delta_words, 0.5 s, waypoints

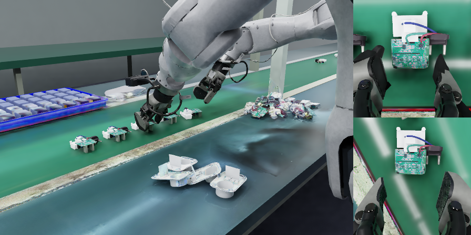R 91 292 1130, -52 83 -20, -36 -1 93, 67. L -87 325 960, -40 83 38, 69 0 73, 58. Camera 355, 0 31 95, 100 0 0

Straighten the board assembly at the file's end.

R left 10 down 38 near 9 tipaway 0 close 5 L right 11 up 24 near 11 tipaway 0 open 4
